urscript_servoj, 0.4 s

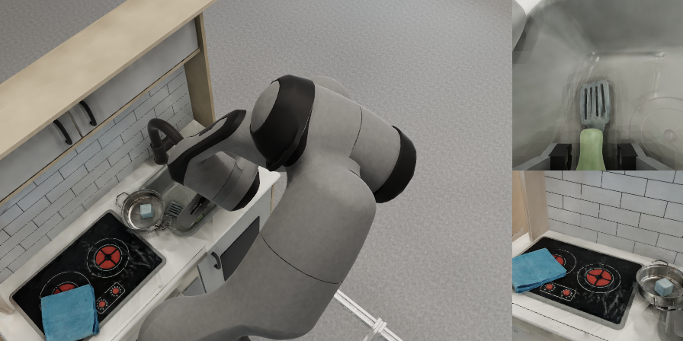R joints -87 50 37 -134 9 161 -33, 366 -251 24, 29 49 -82, 28 -86 -42, 33. Camera -82 38 1052, 34 -39 -86, -76 -65 0
servoj([-1.5159, 0.8813, 0.6453, -2.3386, 0.1509, 2.8061, -0.5717])
rq_move(148)

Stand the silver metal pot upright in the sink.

servoj([-1.5533, 0.8235, 0.6800, -2.3714, 0.1606, 2.7817, -0.5693])
rq_move(153)
